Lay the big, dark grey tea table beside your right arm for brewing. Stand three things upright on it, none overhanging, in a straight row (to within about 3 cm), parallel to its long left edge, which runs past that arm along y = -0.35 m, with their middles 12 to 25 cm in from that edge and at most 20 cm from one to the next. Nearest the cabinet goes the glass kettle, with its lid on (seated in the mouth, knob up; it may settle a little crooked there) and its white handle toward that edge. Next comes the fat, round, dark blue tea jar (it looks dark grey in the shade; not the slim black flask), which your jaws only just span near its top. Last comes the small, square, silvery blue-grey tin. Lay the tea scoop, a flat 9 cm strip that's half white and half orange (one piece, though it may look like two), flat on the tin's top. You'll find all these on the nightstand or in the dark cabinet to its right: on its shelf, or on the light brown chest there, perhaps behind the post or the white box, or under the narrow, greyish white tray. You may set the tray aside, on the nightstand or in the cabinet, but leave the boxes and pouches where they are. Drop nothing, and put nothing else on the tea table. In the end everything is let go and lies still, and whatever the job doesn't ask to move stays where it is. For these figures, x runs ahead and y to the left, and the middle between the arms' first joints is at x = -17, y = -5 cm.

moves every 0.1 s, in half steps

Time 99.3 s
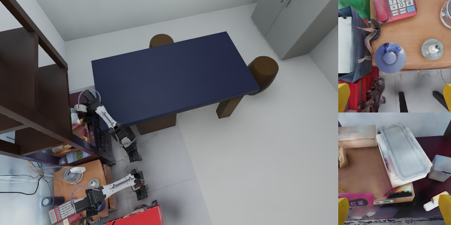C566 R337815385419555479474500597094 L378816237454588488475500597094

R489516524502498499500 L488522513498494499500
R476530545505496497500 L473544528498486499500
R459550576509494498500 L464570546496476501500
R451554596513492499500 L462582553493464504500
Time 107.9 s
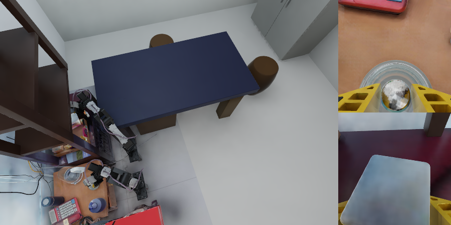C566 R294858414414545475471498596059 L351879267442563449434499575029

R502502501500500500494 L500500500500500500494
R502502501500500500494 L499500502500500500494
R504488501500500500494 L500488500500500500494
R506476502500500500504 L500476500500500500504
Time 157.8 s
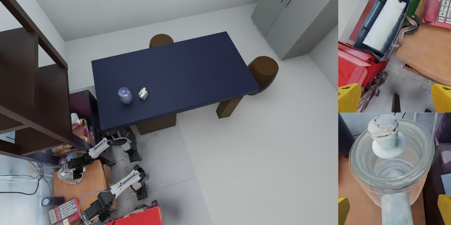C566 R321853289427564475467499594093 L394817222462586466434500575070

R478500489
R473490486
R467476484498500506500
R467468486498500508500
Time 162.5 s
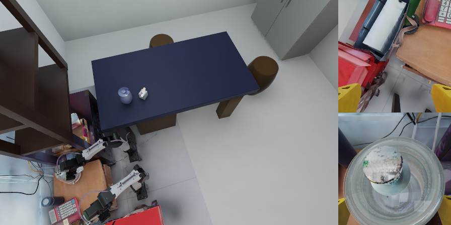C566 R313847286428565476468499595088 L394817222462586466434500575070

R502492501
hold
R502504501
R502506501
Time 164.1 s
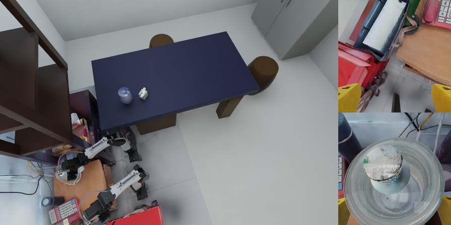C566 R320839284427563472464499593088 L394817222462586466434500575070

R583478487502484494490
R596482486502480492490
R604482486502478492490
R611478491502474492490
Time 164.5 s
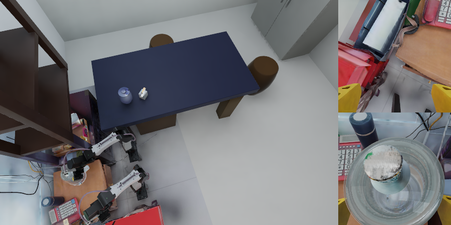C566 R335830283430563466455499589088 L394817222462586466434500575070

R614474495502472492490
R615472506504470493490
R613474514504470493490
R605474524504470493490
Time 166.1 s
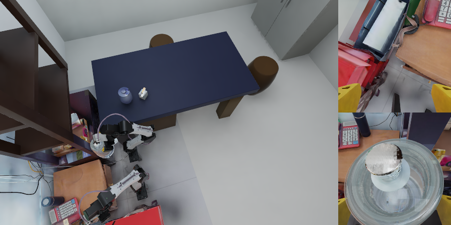C566 R389796327425562477468496595087 L394817222462586466434500575070

R447500560500552479490
R447498562497552482490
R448496566496554484490
R445492574494556486490
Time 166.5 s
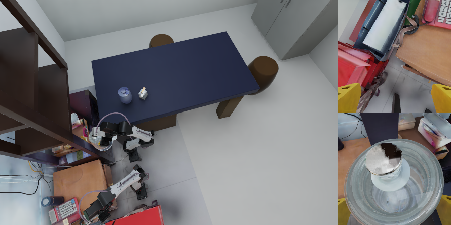C566 R387791337420561500496495600087 L394817222462586466434500575070

R442490577494556486490
R438490584493556488490
R437492588491556487490
R439498597489558487490
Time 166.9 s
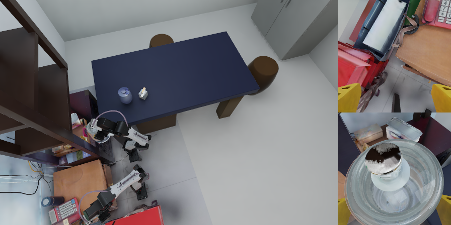C566 R383784349422558524527496596087 L394817222462586466434500575070

R441500602489558488490
R445506609489558488490
R448508614487558488490
R453512620487558488490
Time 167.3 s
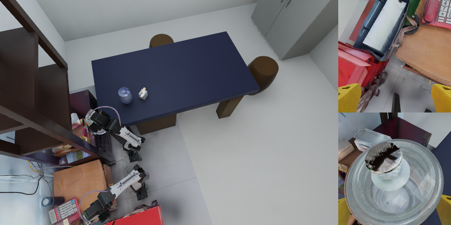C566 R380781362431559542551498586087 L394817222462586466434500575070

R461514622489560488490
R468518626489560488490
R472520631488562490490
R479526636488562490490
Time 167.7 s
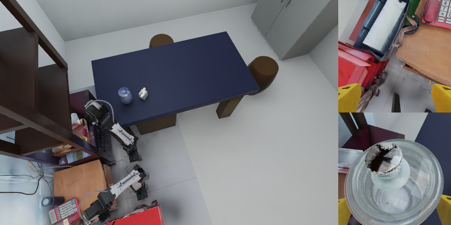C566 R378778380448560561576500565087 L394817222462586466434500575070

R484530635488562490490
R487536632490558491490
R492542627490556491490
R496548622490554491490
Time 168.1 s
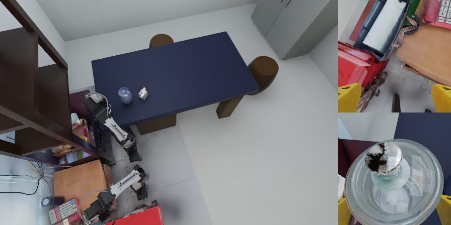C566 R378778396466561571591501542087 L394817222462586466434500575070

R500552616490554493490
R499560606493548494490
R499566596494544492490
R500578571493532490490
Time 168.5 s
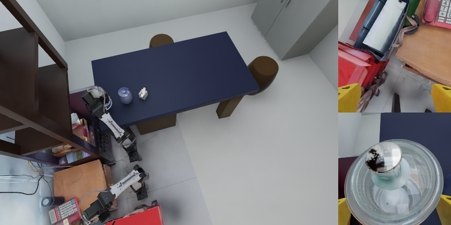C566 R378780408477558578597505524087 L394817222462586466434500575070

R502590551487524486490
R503590534485516485490
R507574519489512488490
R511558513494512492490
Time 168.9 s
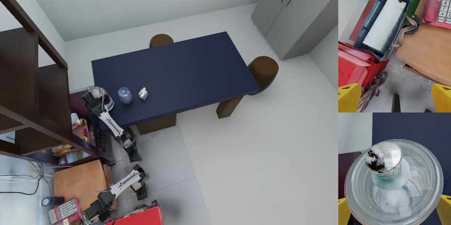C566 R377789411482561577598503521087 L394817222462586466434500575070

R511552512494512492490
R510554515493512490490
R507558521493512490490
R504554522493512490490
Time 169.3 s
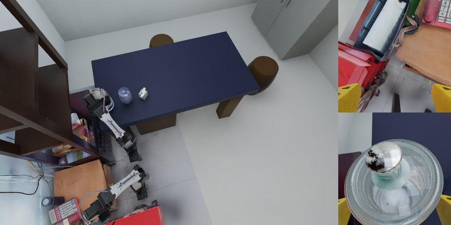C566 R378791411481560577598504521087 L394817222462586466434500575070

R507546521493512488490
R509540519493512488490
R510538517493512490490
R509538519493512490490
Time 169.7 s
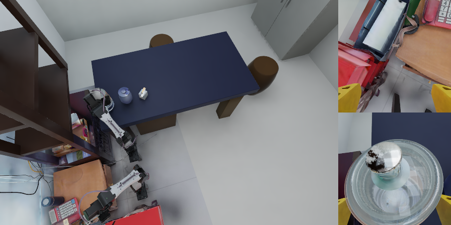C566 R377792411482561577598503520087 L394817222462586466434500575070

R509538519493512490490
R508534517495510490490
R504526516495508490490
R501520513496504493490
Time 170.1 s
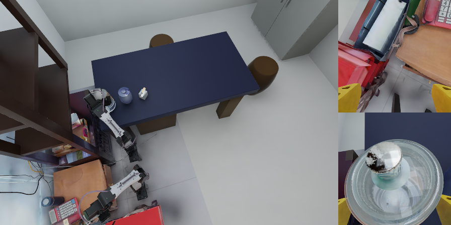C566 R379795412486562577599501517087 L394817222462586466434500575070

R497514510497502495490
R496510505
R498508501
R498506501
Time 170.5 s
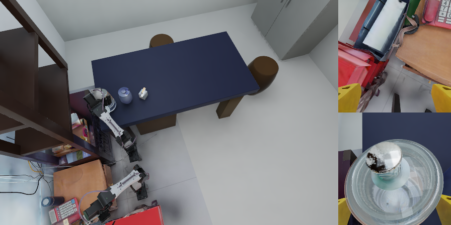C566 R379796413488563577599500515087 L394817222462586466434500575070

R496506501
R496506501
R496506501
R496506499
R496506499
R498506499
R498506499
R498506499
R498506499
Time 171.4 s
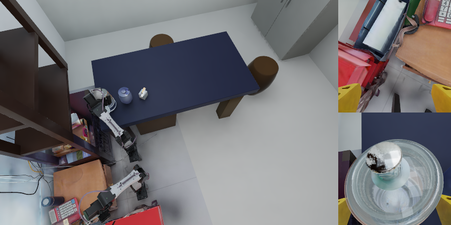C566 R379796413489563577599499515087 L394817222462586466434500575070

R498506499498498499514
R498506499498498499507
R499506498496498499506
R498516491490496497500
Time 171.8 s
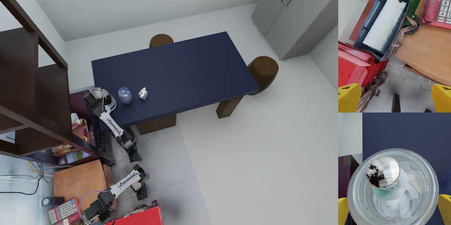C566 R379794414489560579599500514093 L394817222462586466434500575070

R496516491490496497500
R493512494494496498500
R493504494
R496498491
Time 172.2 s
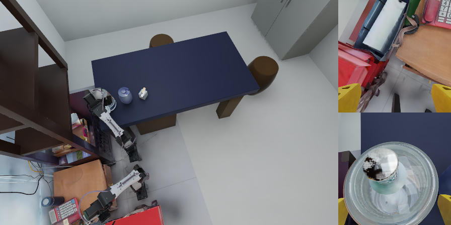C566 R380795413489562577599499514093 L394817222462586466434500575070

R497492489
R498486487
R496484484
R494482484
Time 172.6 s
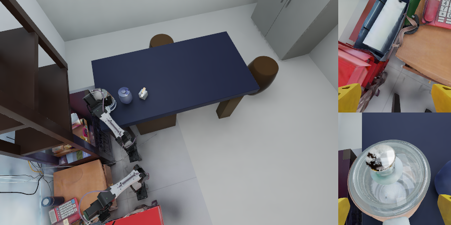C566 R380793410488563577599499516093 L394817222462586466434500575070

R494480484
R496480484
R497478482
R497478480
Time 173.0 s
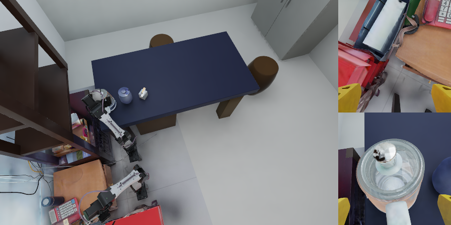C566 R381789406488563577599499517093 L394817222462586466434500575070

R499478466
R503480453
R503494453
R504508457503506505500
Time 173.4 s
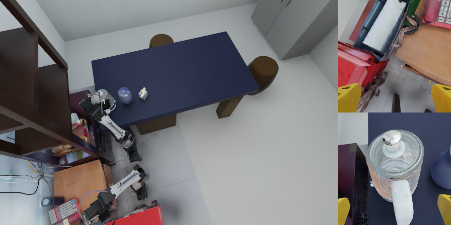C566 R381787398487564576598499518093 L394817222462586466434500575070

R508510473501508502500
R510508488499508502500
R504508499500508500500
R500508500
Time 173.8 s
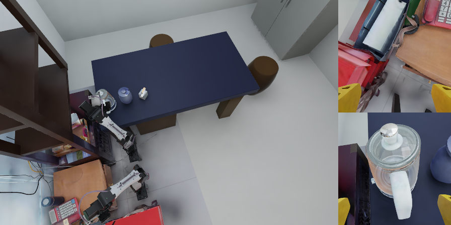C566 R382787396487563577599501516093 L394817222462586466434500575070

R500510500
R500510500
R500508500
R500504500
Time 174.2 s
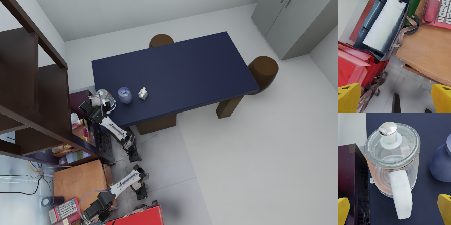C566 R382787396488563577599500515093 L394817222462586466434500575070

hold
hold
hold
hold
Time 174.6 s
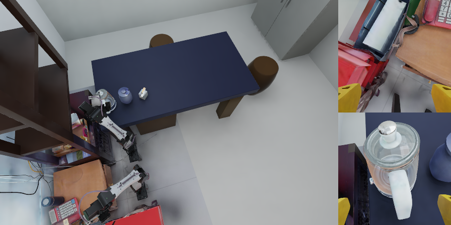C566 R382788396489563577599500514093 L394817222462586466434500575070

hold
hold
hold
hold
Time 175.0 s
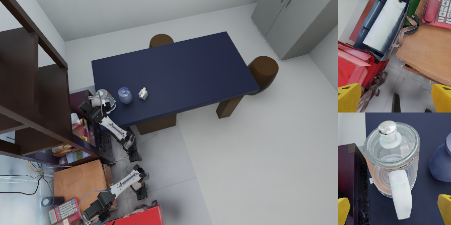C566 R382788396489563577599500514093 L394817222462586466434500575070

hold
hold
hold
hold
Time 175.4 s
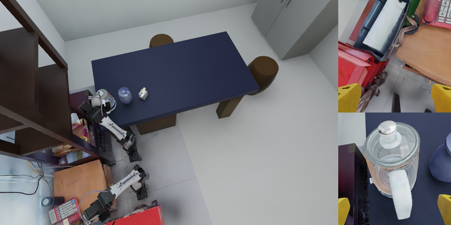C566 R382788396489563577599500514093 L394817222462586466434500575070

hold
hold
hold
hold
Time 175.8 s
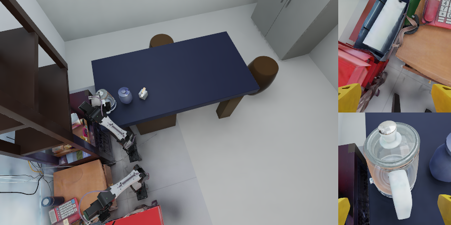C566 R382788396489563577599500514093 L394817222462586466434500575070

done
